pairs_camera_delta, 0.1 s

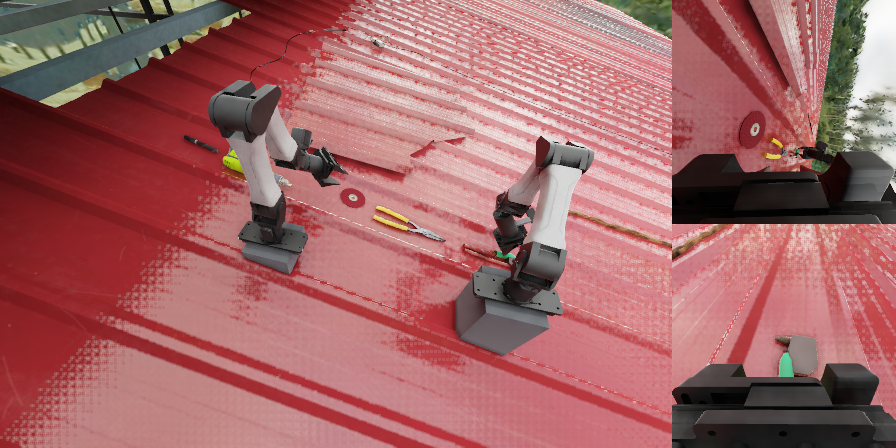R 651 100 1044, 58 63 51, -11 69 -72, 38. L 19 -161 930, 69 1 72, 56 -65 -52, 46. Camera 717, 0 -66 -75

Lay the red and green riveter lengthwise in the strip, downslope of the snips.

R: position x=+0 y=-35 z=-36 rotation rx=+1.5 ry=+0.3 rz=-0.2 grip=+1 | L: position x=+0 y=+0 z=+0 grip=-1
